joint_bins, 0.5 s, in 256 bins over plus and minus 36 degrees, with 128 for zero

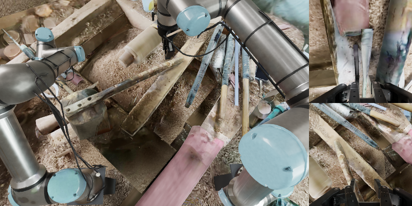R joints 115 -73 70 -87 -90 -74, 499 -2 347, 0 0 -100, -99 -16 0, 46. L joints 95 -50 89 -137 -71 -42, 686 672 26, 10 34 -94, -76 63 15, 23. Camera -17 48 968, 42 1 -91, -2 -100 -2

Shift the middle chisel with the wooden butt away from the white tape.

128 128 128 128 128 128 133 128 120 125 139 128 128 67
